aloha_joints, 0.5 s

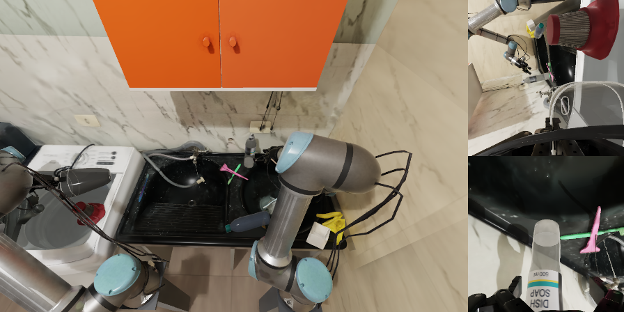R joints 70 -67 126 -175 -44 -57, 616 -187 156, 53 57 -62, -75 66 -3, 87. L joints 147 -39 60 -38 -144 88, 379 750 214, 37 -91 -18, 13 25 -96, 4. Camera -120 -48 971, 67 0 -75, 2 -100 2
[2.570, -0.688, 1.041, -0.666, -2.505, 1.529, 0.04, 1.220, -1.175, 2.204, -3.063, -0.762, -1.002, 0.99]

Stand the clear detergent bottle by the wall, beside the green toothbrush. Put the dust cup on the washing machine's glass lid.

[2.568, -0.680, 1.054, -0.686, -2.506, 1.527, 0.57, 1.283, -1.588, 2.339, -2.436, -1.088, -1.617, 1.00]
